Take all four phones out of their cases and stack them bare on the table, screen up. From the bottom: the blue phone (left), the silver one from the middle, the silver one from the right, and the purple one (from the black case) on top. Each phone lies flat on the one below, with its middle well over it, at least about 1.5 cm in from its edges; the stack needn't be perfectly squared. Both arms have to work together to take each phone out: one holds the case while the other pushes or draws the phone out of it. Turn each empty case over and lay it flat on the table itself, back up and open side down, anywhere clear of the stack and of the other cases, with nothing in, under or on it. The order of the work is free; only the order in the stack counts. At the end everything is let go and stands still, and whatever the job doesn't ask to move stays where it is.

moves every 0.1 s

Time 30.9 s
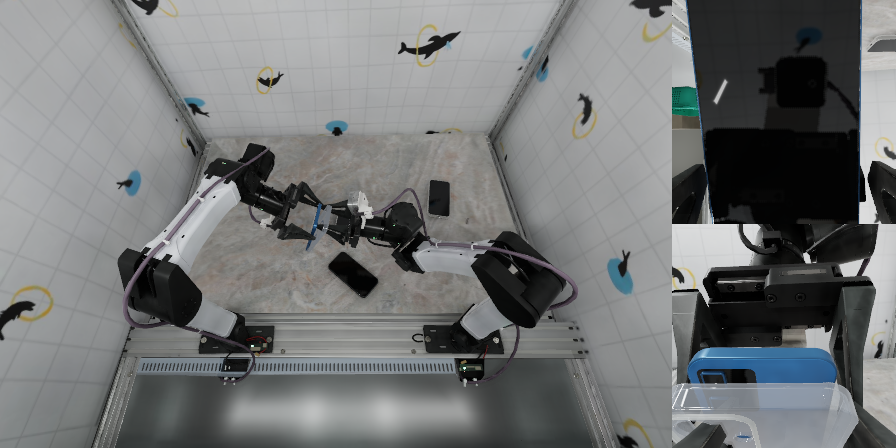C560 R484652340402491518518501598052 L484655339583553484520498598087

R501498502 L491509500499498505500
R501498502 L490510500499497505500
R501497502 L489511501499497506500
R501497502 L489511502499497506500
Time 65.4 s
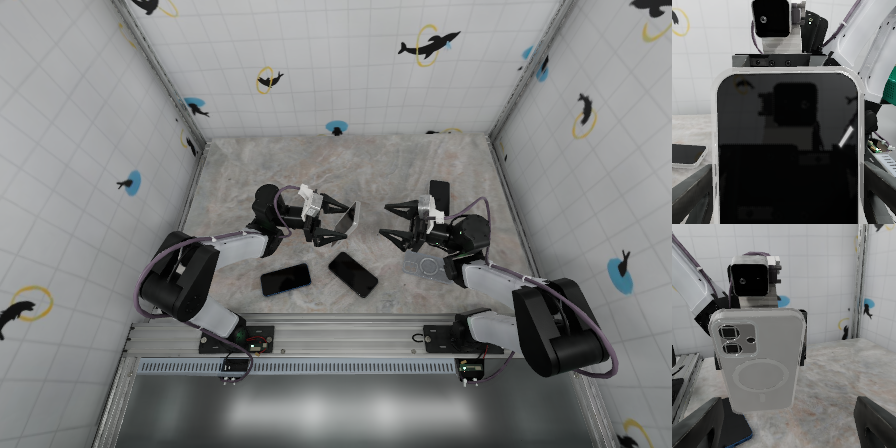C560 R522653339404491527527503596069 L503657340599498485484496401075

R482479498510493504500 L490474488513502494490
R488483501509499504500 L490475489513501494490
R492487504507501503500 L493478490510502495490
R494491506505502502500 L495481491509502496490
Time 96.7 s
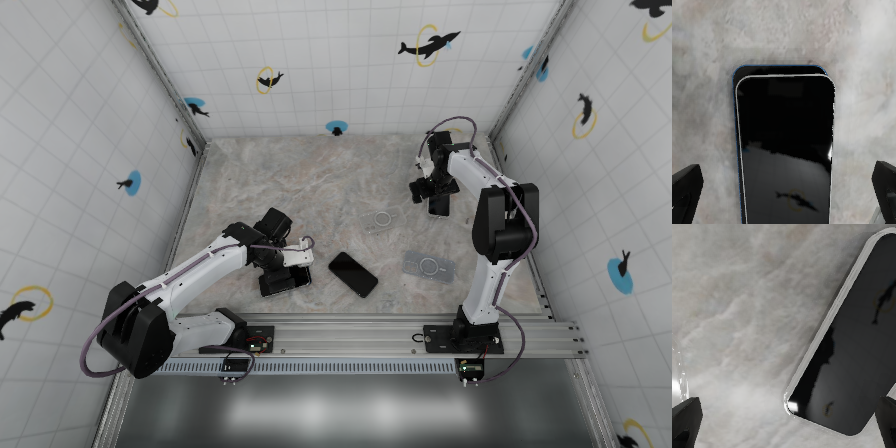C560 R565701387500599517596495527092 L459700324522597505527498404092

R528491515512529503500
R521489514511521502500
R520489514511520502500
R519490513510519502500
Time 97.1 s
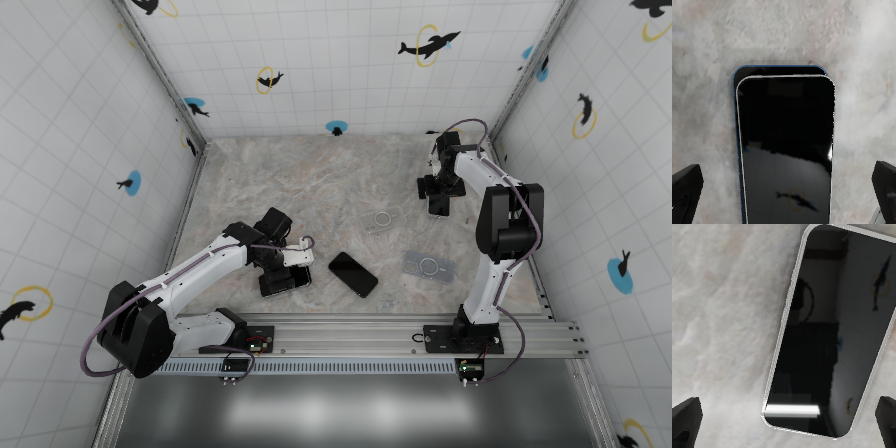C560 R572702389502598520600497503092 L460700325522597505527498404092

R519491512510518502500
R517491510509515501500
R515492509508513500500
R513492509508512500500
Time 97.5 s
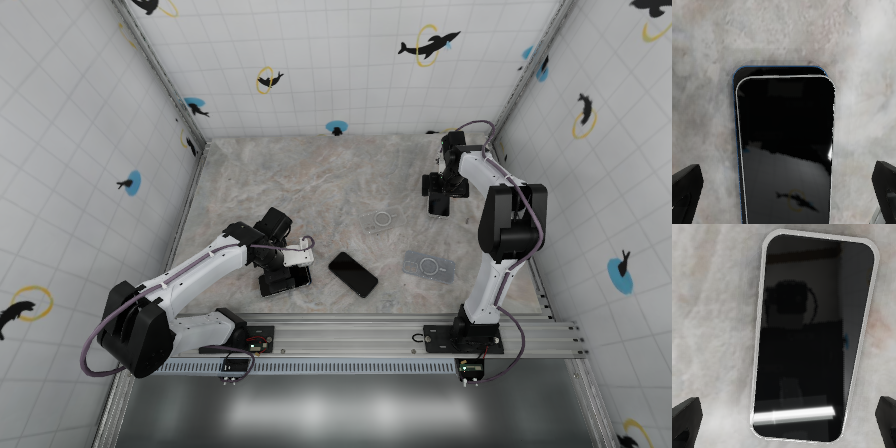C560 R576702391503597522600499491092 L460700325522597504526498404092

R514493509508512500500
R514493509508511500500
R511494504506508499500
R508495500504506499500
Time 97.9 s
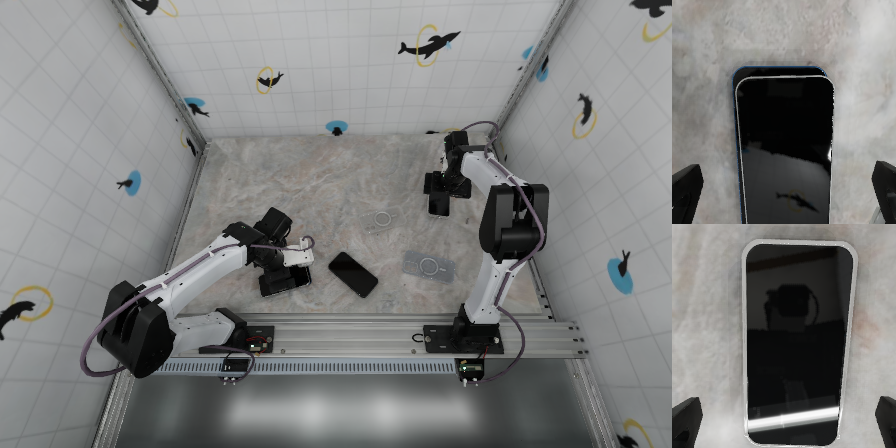C560 R578702391504597523599500485092 L460700325523597504526498404092

R507495500504504499500
R506494501504504499500
R506494502504503499500
R506493502504503499500
R506493502504503499500
R506493502504503499500
R506493502504503499500
R506493502504503499500
R506493502504503499500
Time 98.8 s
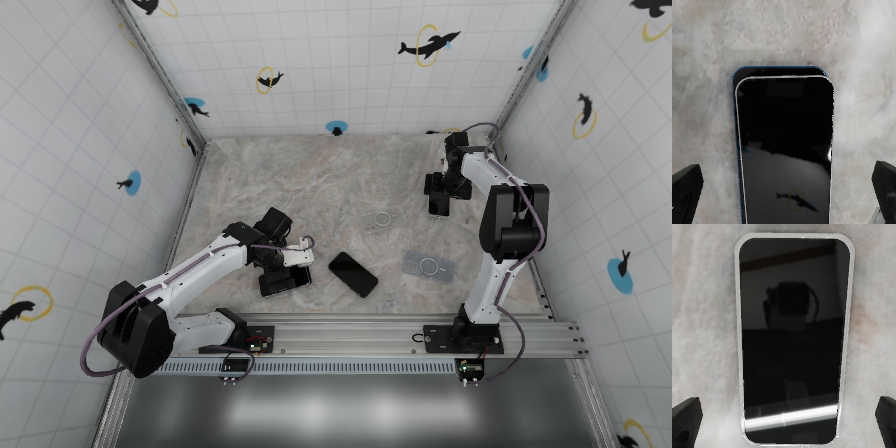C560 R578703391504597522598499483092 L460700325523597504526498404092

R505493503504502499500
R503492504505501499500
R501493505504501499500
R501493504504501499500
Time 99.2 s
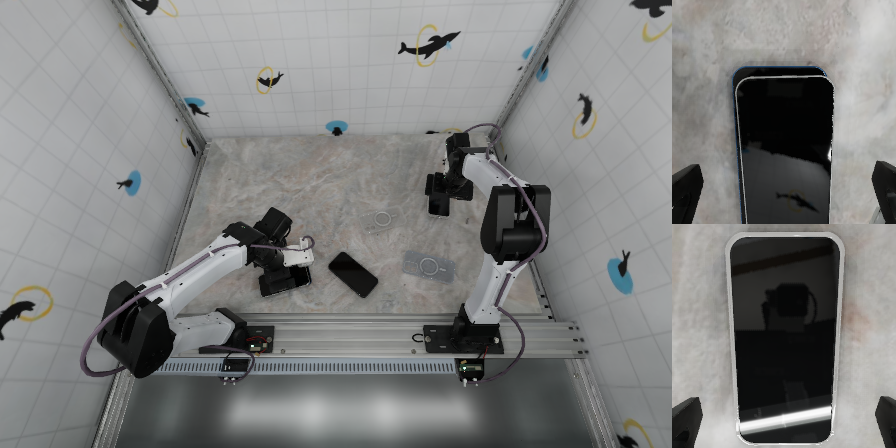C560 R579702390505597523598499482092 L460700325523597504526498404092

R500493505504501499500
R500493505504500500500
R500493504503500500500
R500493504503500500500
R500493504503500500500
R495493518511498499500
R491492531519496498500
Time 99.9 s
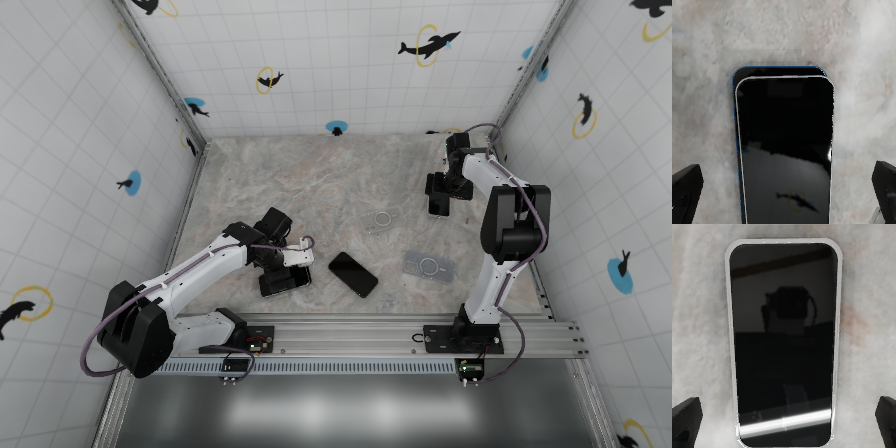C560 R580703392506596526598499481092 L460700325523597504526498404092

R492506534520496497500
R494516532517497497500
R494514527513497497500
R494510528510497498500
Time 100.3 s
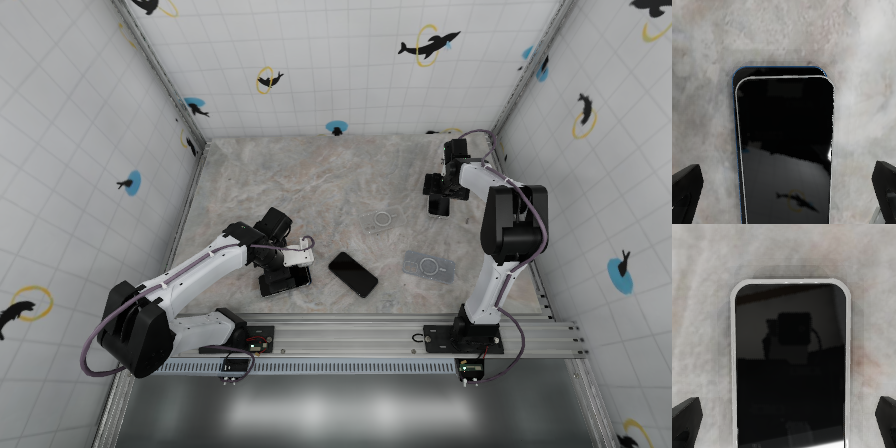C560 R580706397508592538598500481092 L460700325523597504526498404092

R495510528508496498500
R495517523504496498500
R495520520502496498500
R501517518502498498500
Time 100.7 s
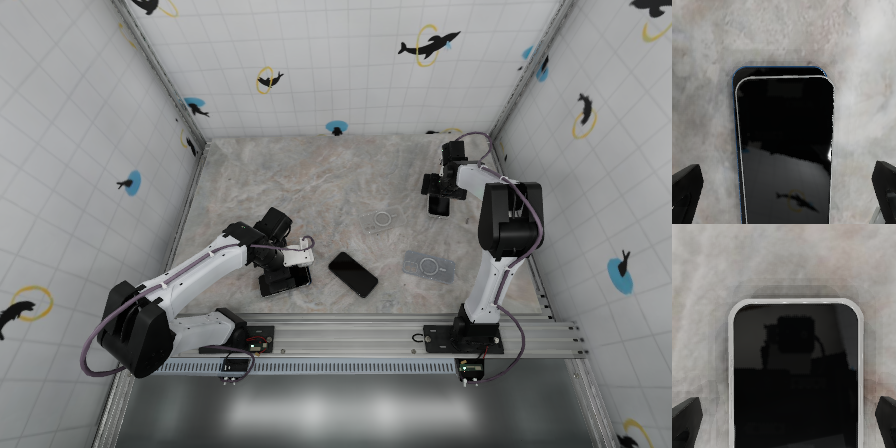C560 R580710400508592539598500481092 L460700325523597504526498404092

R504511517503499498500
R507506517504499498500
R504504516504499498500
R504504514503498499500
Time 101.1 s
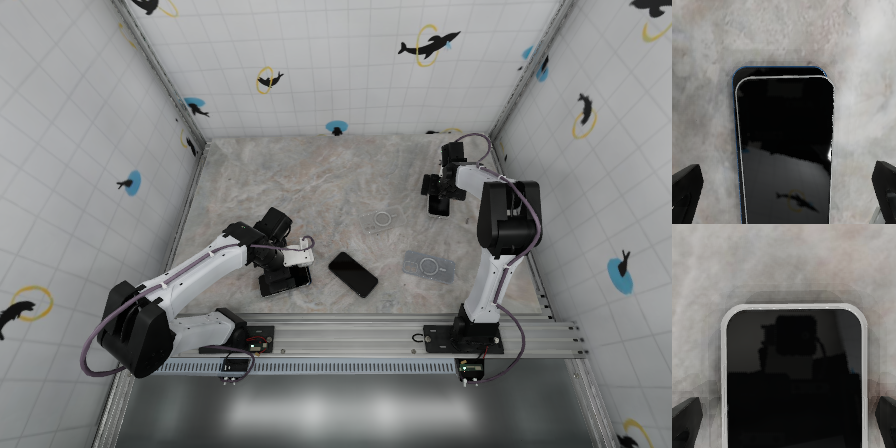C560 R580711401508591540598500481092 L460700325523597504526498404092

R503505513502498499500
R501506509501498499500
R500507506500499499500
R499507504499499500500
R499508501
R499508499498500500500
R499508500
R499508500
R499508500
R499508500
R499508500
R499508500
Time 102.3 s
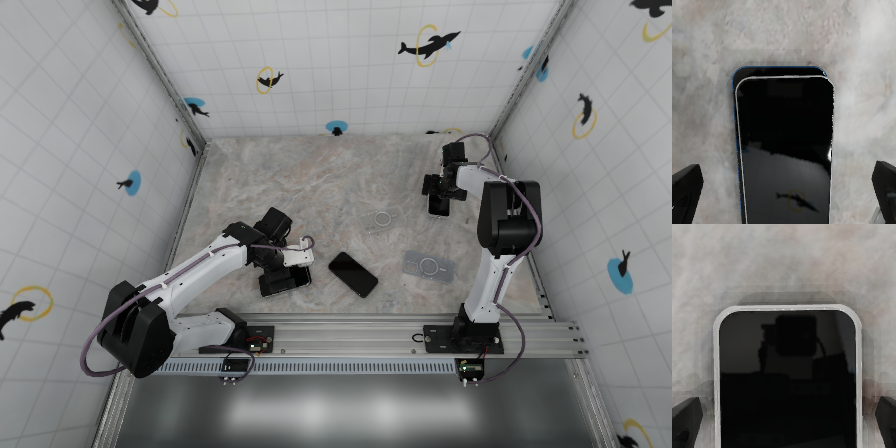C560 R581712401509591540598499480092 L460700325523597504526498404092

R499507500
R499505500
R499502501
R499502501
R499502501
R499502501
R499502501
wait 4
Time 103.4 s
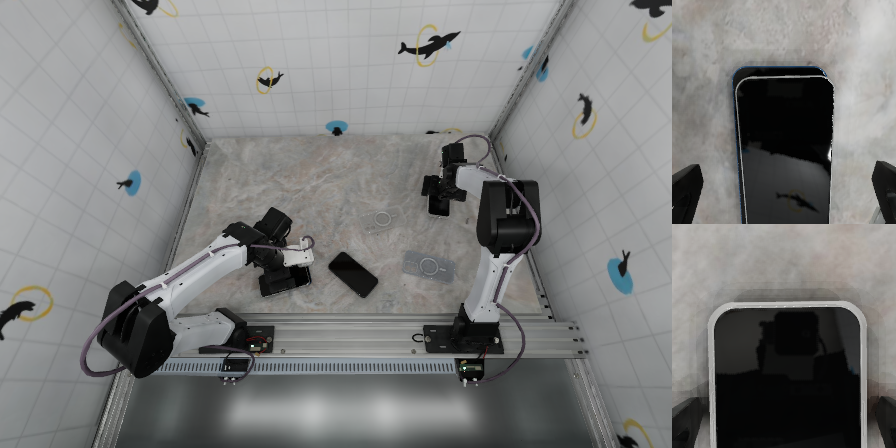C560 R581713401509592539598499480092 L460700325523597504526498404092

hold
hold
hold
hold
R496491507504498500460 L501500501500500500473
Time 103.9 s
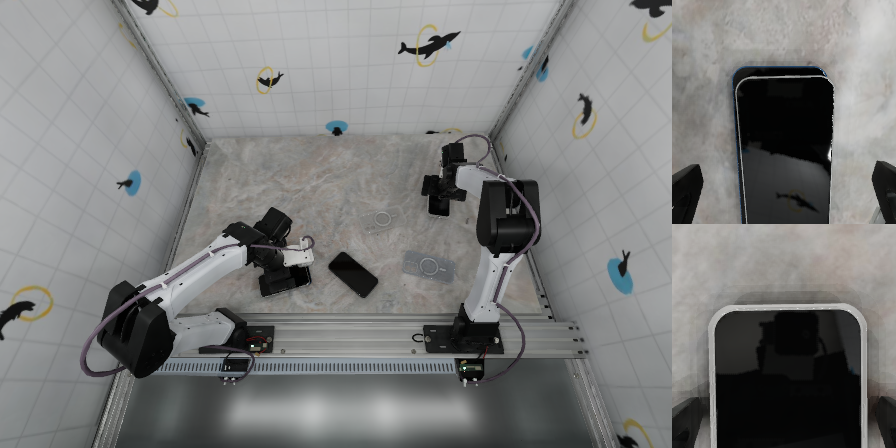C560 R581713401509592539598499480083 L460700325523597504526498404086

R492481515508497501460 L501500502501500499473
R493482515507497501460 L501500502501499499487
R493482514507497501460
R493483513507497501460
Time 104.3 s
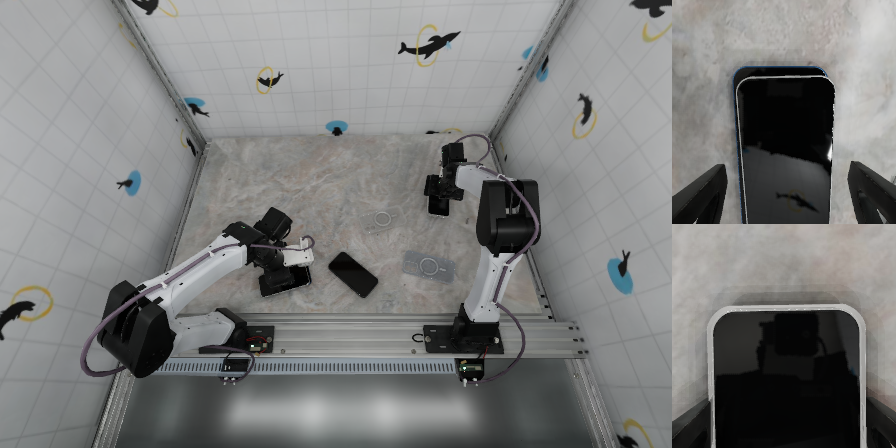C560 R581713401509592539598499480075 L460700325523597504527498404066

R493483511506497501490
R493469511507497502490
R492456512508497502490
R484448507510494506490 L504499501501499497500
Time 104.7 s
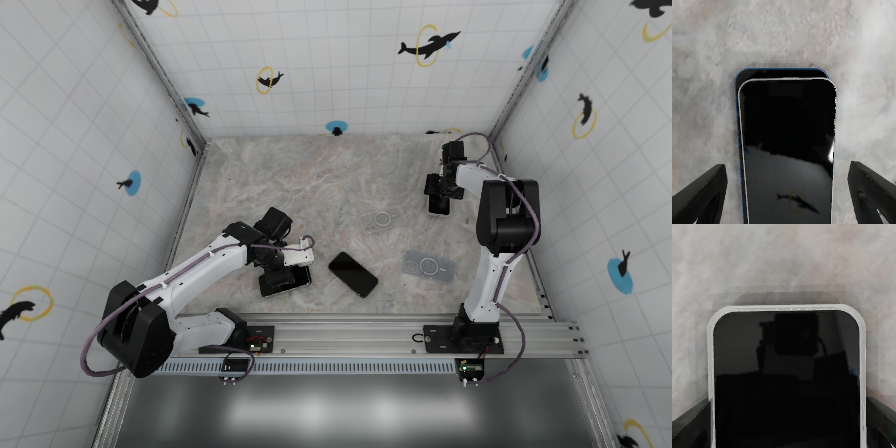C560 R581712402508592539598499480075 L460700325523597505527499404066

R476443501512490509490 L507498501502498494500
R466437496517487513490 L508494503506496490500
R459433495523484514490 L508490506509493486500
R455435491526482515490 L508486506512492483500
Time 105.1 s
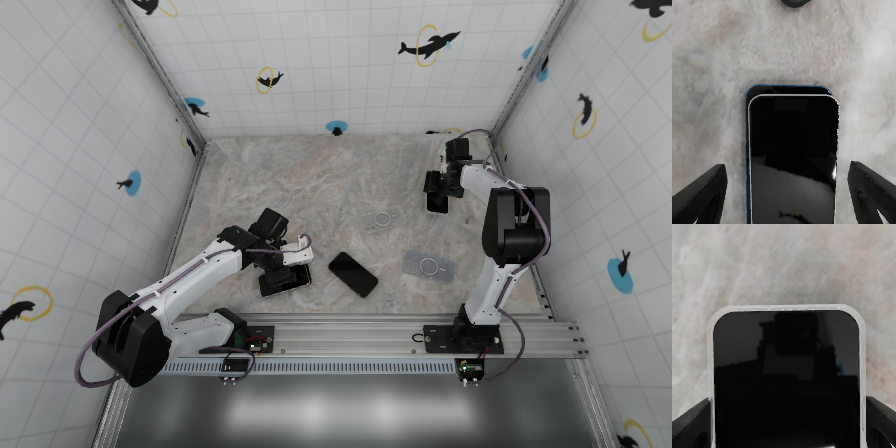C560 R575703398498589545599509487075 L462697327532594512530502405066

R454437493529481516490 L511484507514492482500
R462443500526484513490 L510488505510495486500
R464441499527484513490 L511487505510495485500
R462438496529482514490 L511486506511495484500
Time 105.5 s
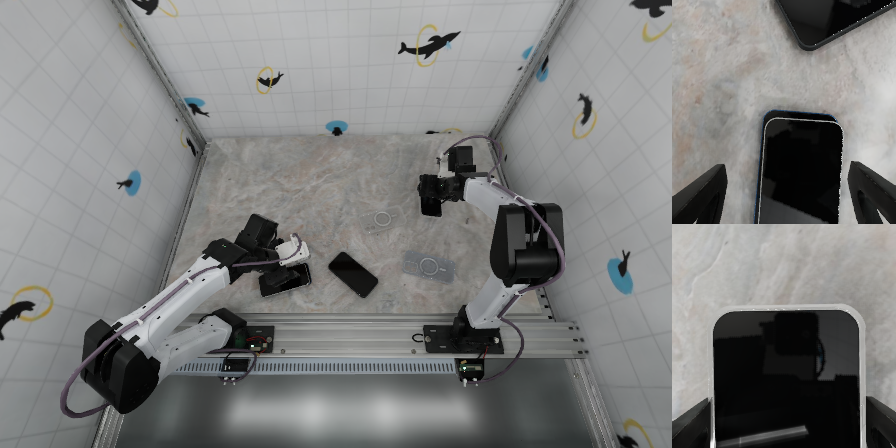C560 R567696392482582554598522498075 L464693328544586525535509407066

R466443494527484512490 L509489504510496486500
R464439492529482512490 L510484505511496484500
R462436491531481513490 L512482507512496482500
R466441491528482511490 L510485506510496484500
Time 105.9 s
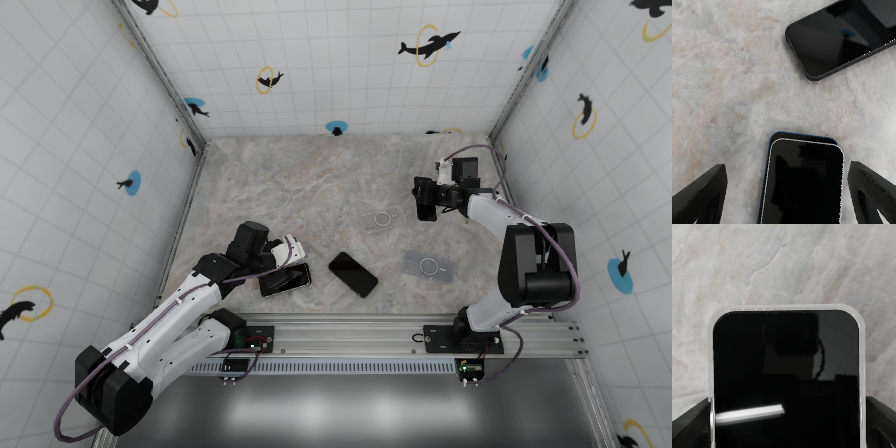C560 R560691386469573561594531511075 L466689328554576535540513409066

R464438488530481511490 L511482506511497483500
R462436486532479511490 L512479507512497481500
R466442486529481510490 L510482506511498484500
R465439483530480510490 L511477506512498482500
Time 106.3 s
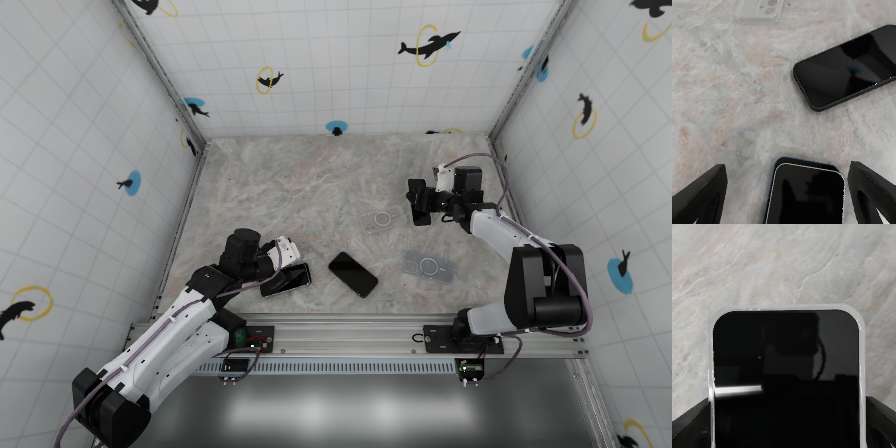C560 R553685380456562565589537525075 L468685329564564543544516412066

R464437481532478510490 L513474507512499480500
R468441481530480509490 L511478506510499483500
R466440479531479509490 L512473506511500481500
R465439476532477509490 L514467505513501478500
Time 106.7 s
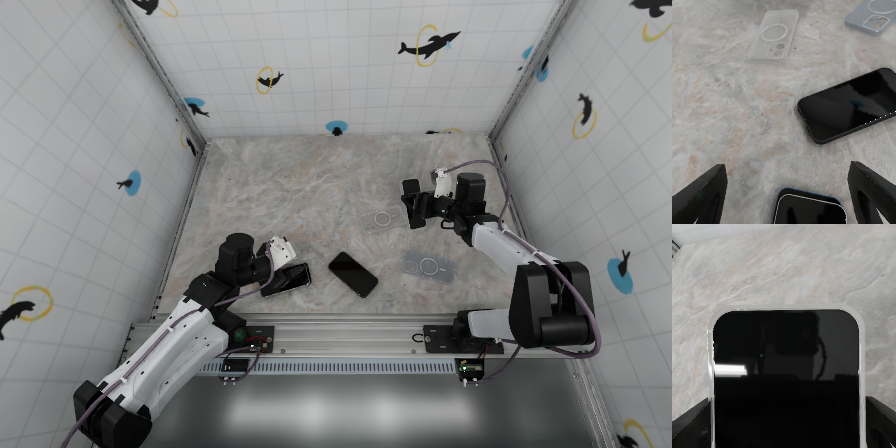C560 R547679374444550566582540540075 L470680330572549548547516413066

R462439469533475509490 L516463504513503474500
R462438465534474509490 L517457503513505472500
R462438464535473509490 L520456504510507473500
R464439462535473509490 L521459504507509473500
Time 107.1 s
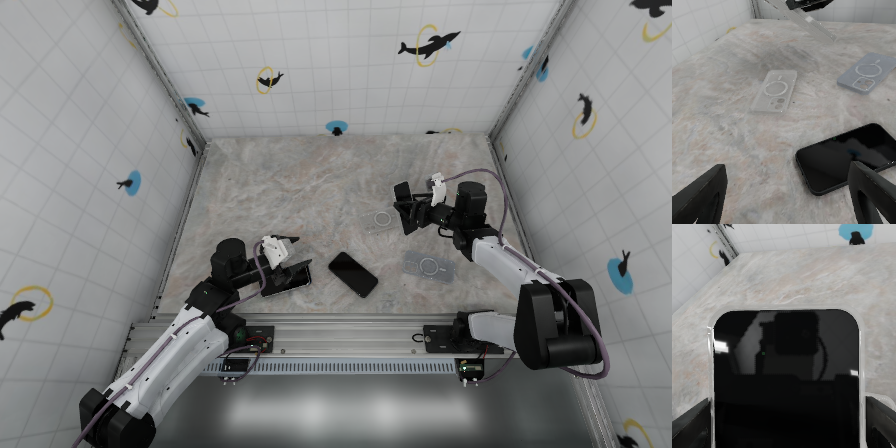C560 R538672366429535561571538560075 L475671330583527549547513413066

R465441461535472508490 L523459503505512474500
R466443459534472508490 L522459501504513475500
R468445459534472507490 L522449500506515476500
R470447458533473507490 L521442499508517476500
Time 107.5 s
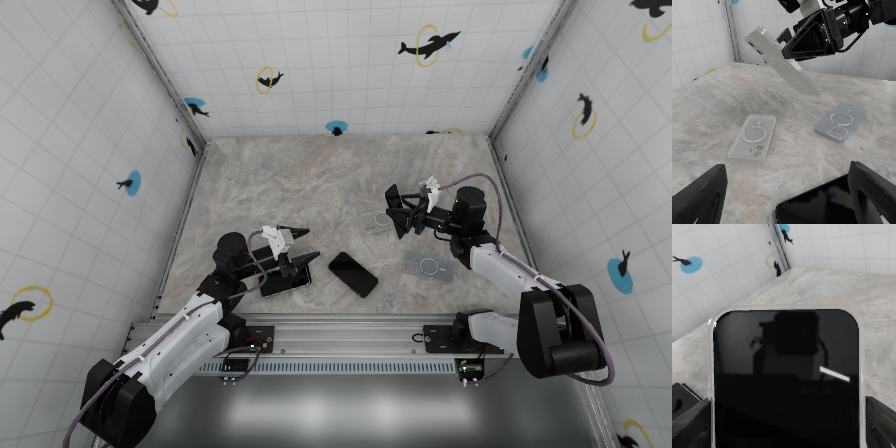C560 R530666358416521550554532578075 L481664332592510538538502408066

R477453464529478506490 L515449498508514481500
R478460465527478505490 L515449498509515483500
R477467465525477505490 L516450497509517483500
R474462463528475505490 L518452499508519484500
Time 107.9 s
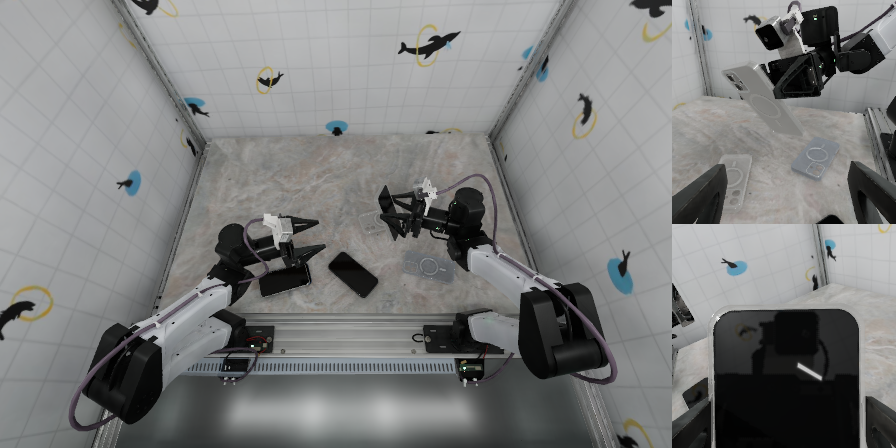C560 R524660352408512537539525589075 L487655333597496523523498403066

R473458462529473506490 L519459501507520486500
R475458462530474506490 L521464499508520488500
R477457462531474506490 L523465496509519489500
R479456463531474507490 L524472500509511491500
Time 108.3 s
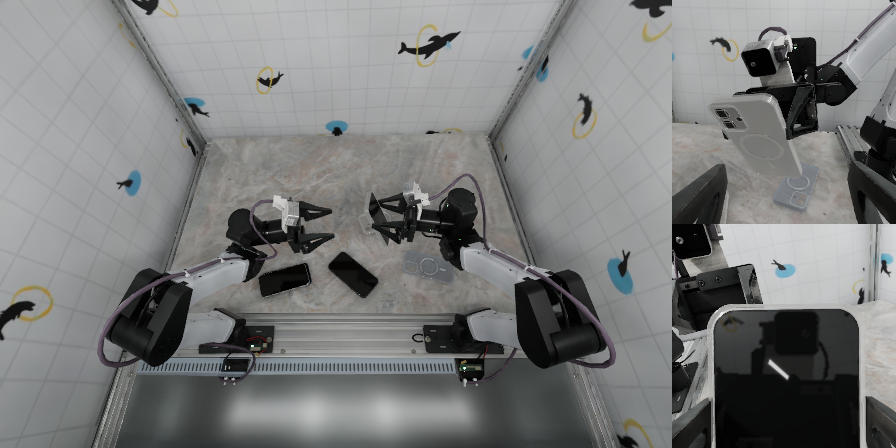C560 R517657344402505518518515597075 L494649337599488506505497400066

R481457466530476507490 L523479502507504493500
R486462471526481506490 L516484504506500495500
R489467475522485505490 L514490505502498497500
R491470478520487505490 L514495506500497498500
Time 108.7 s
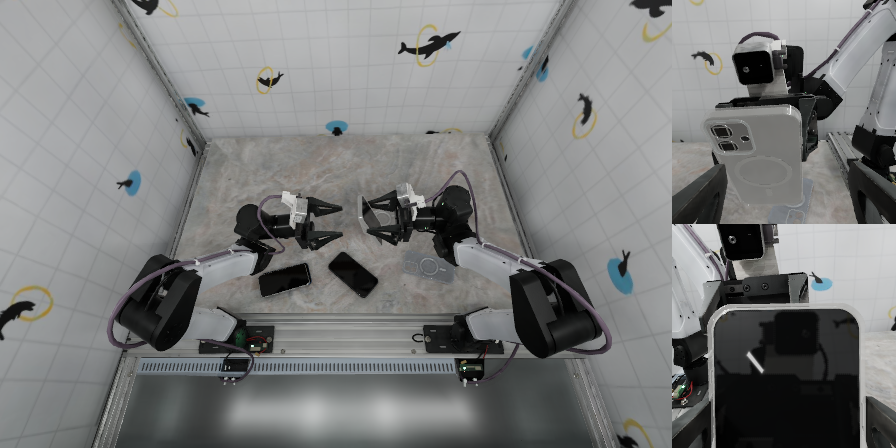C560 R512652339400501503503504600075 L499646336599485499499501400066

R493474482518490504490 L512497505499497499500
R498480487514493504490 L508499506498497499500
R502483490511496503490 L504500507498496500500
R503486492509498503490 L503501506498496500500
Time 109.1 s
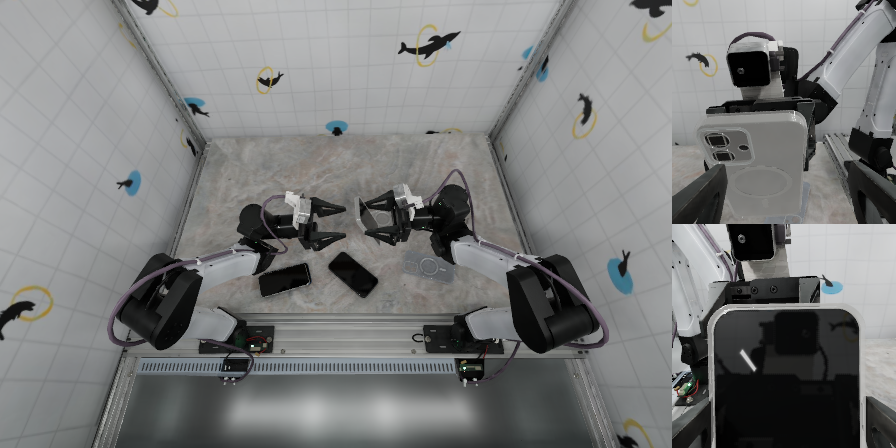C560 R511652338400500499499502600075 L500646335599485498498501400066

R504487493507499502490 L502501505498497500500
R504490494505500502490 L501501504498497500500
R505492495504501501490 L501501503
R505492495504501501490 L501501503
R505491495504501501490 L501501503
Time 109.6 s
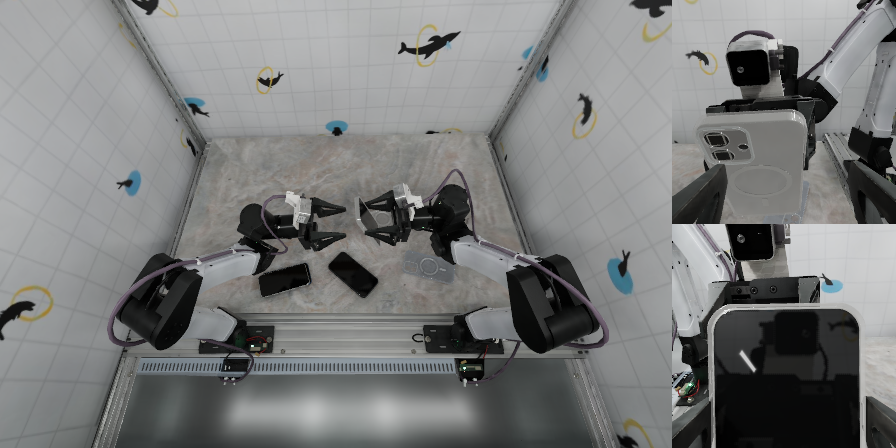C560 R511652338400501499499504600075 L500646335599485498498500400066

R505490494505500502490 L501500503
R504490494506500502490 L501500502
R504489494506500502490 L501501502
R504489494507500502490 L501500502
R504489494507500502490 L501500502
R504489494506500502490 L501500502
R504489494507500502490 L501500502
R504489494507500502490 L501500502
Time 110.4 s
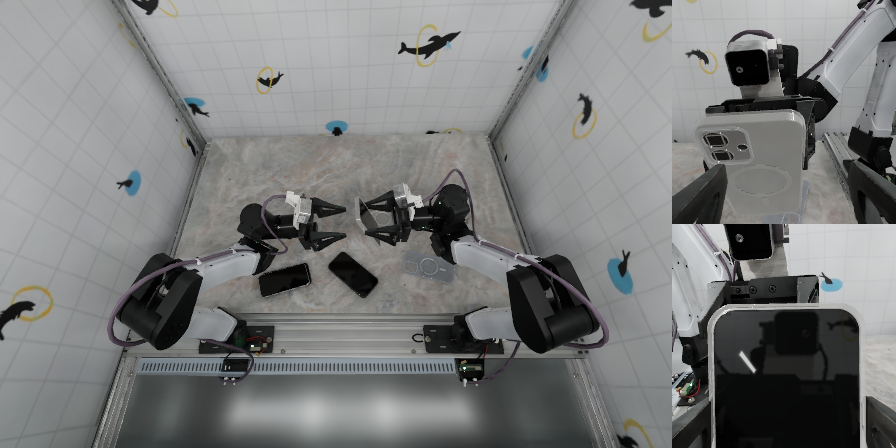C560 R511652338400501499499504600075 L500646335599485498498500400066

R504489494506500502490 L501500503
R504489494506500502490 L500499503
R504489494507500502490
R504489494507500502490
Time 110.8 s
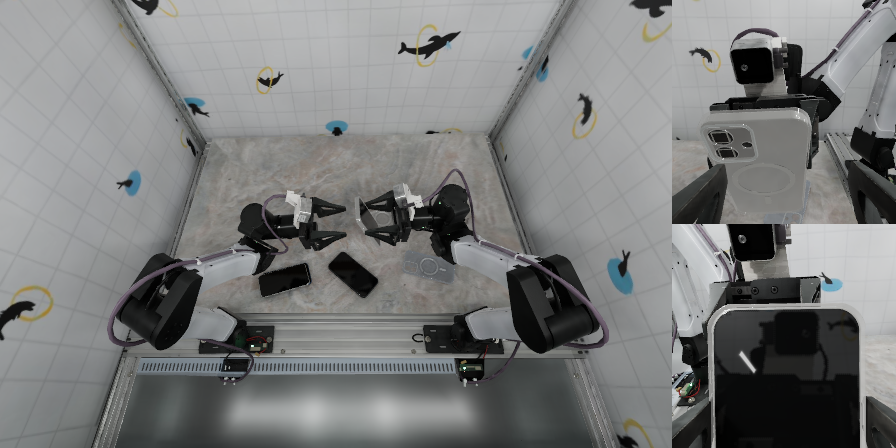C560 R511652338400501499499504600075 L500647336599486499499499400066

R504489494506500502490
R504489494507500502490
R504489494507500502490
R504489494507500502490
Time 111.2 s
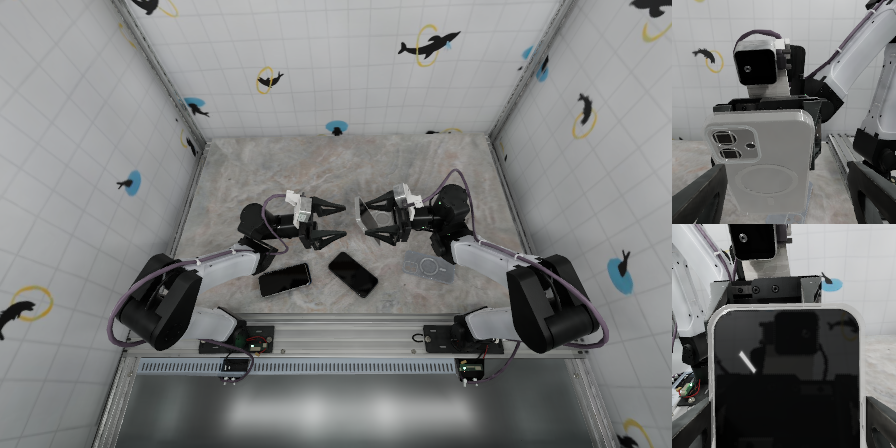C560 R511652338400501499499504600075 L500646336599485500500499400066

R504489494507500502490
R504489494507500502490
R504489493506500502490 L501501499
R503490493506500502490 L500502499
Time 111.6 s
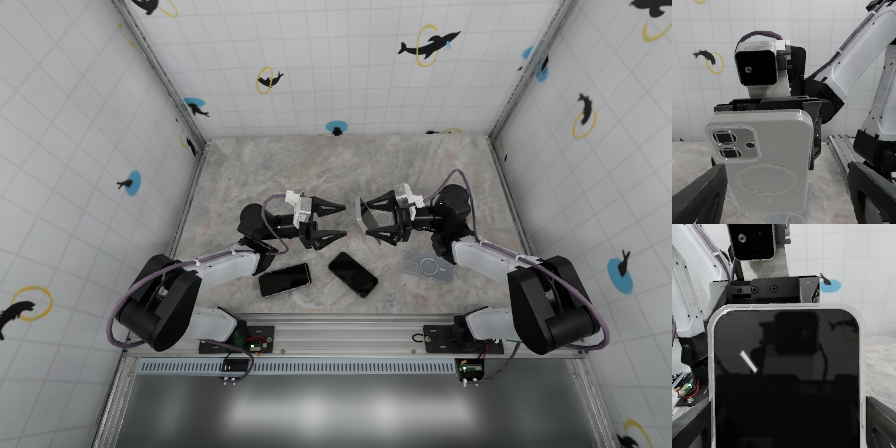C560 R511652338400501500500504600075 L500646336599485501500499400066

R502491494506500502490
R502494495504500501490
R502495496504500501490
R501495496504500501490
R501496496503500501490
R501496496503499501490
R501496496503500501490
R501496496503500501490
R501496496503500501490 L505498500500501501500
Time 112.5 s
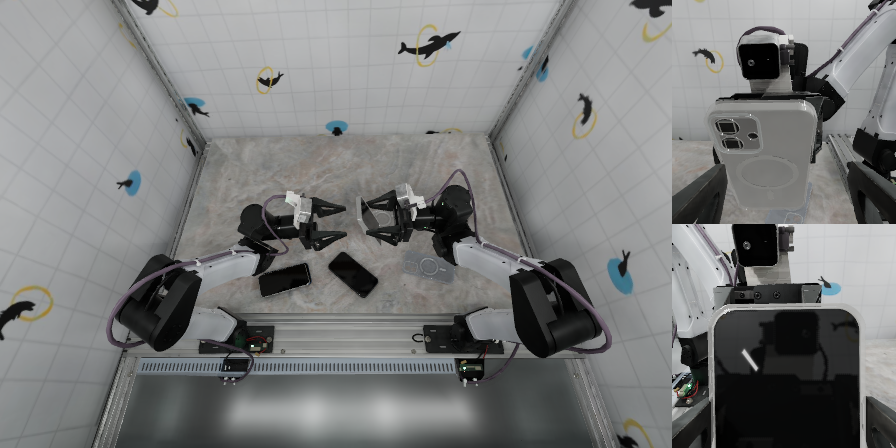C560 R512651338400500500500502600075 L501647336599485501500498400066

R501496496504499501490 L510496499500501502500
R501495496504500501490 L515493499
R501495496504500501490 L518487500
R501495496503499501490 L513486502
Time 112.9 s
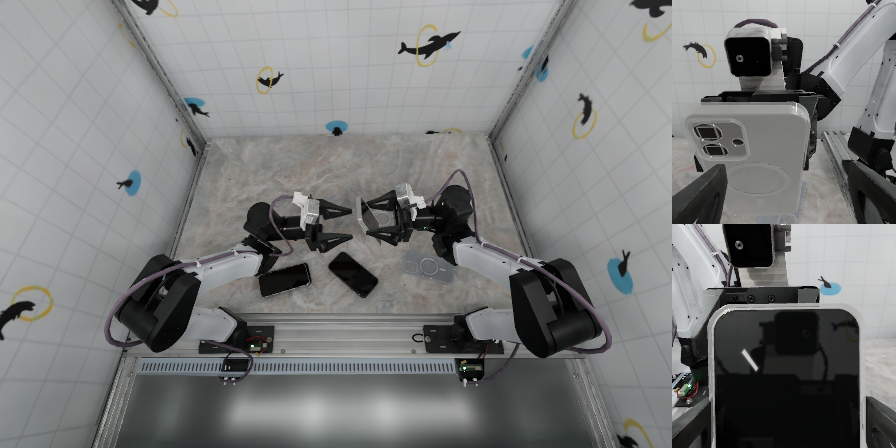C560 R512651338400500500500502600075 L505647334599488499498497400066

R501495496503499501490 L511491505501499500500
R501495496503500501490 L509496506500499501500
R501495496504500501490 L510497506
R501495496503500501490 L509499506
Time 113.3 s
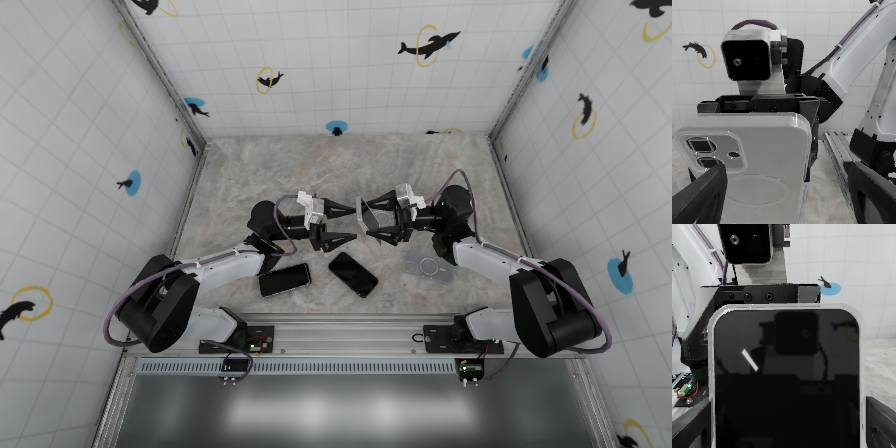C560 R512651338400500500500502600075 L506646334599488499499497400066

R501495496503499501490 L507499506500500501500
R501496496503500501490 L506499506
R501495496504500501490 L502495505500500499500
R501495496504500501490 L499492504501499498500
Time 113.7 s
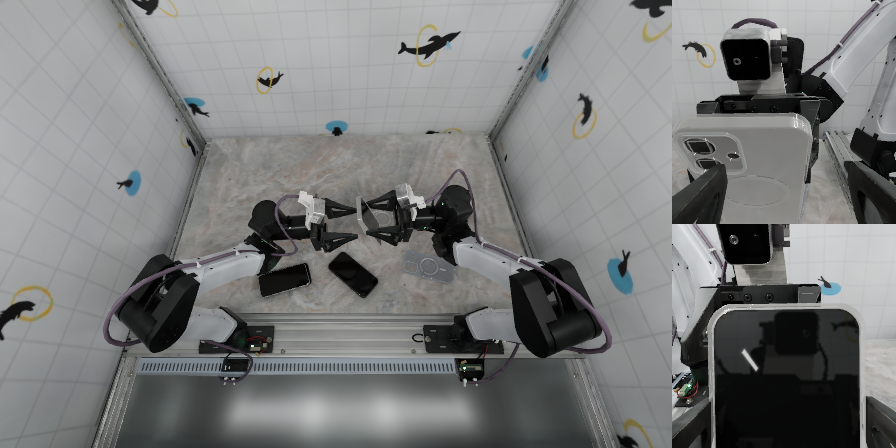C560 R512651338400500500500502600075 L507646334599489499499498400066

R501495496503499501490 L499491504
R501495496503499501490 L499492504
R501495496503500501490 L500491503
R501495496504500501490 L500491503
R501495496504500501490 L500492503
R501495496503500501490 L500492503
R501495496503499501490 L500491503
R501495496503499501490 L500492503
R501495496504500501490 L500492503
R501495496504500501490 L500492503
R501495496503499501490 L500492503
R501495496503499501490 L500492503
R501495496503500501490 L500492503
R501495496504500501490 L505491504
R501495496504500501490 L508491505500500497500
R501495496503499501490 L509494505
R501496496503499501490 L509498505
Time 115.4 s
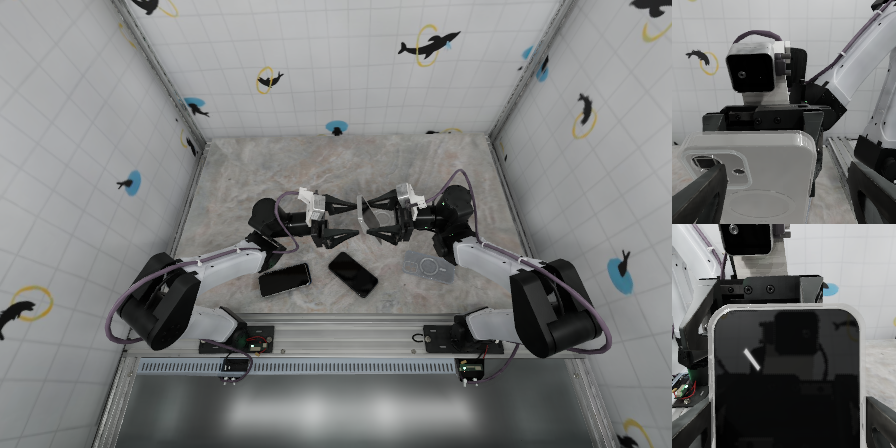C560 R512651338400500501501502600075 L508644336599486499499499400066

R500496495503499501490 L510496504499500498500
R499496494503498501490 L509497503
R499497493502498501490 L507498502
R498497492502497500490 L504501500500500500500
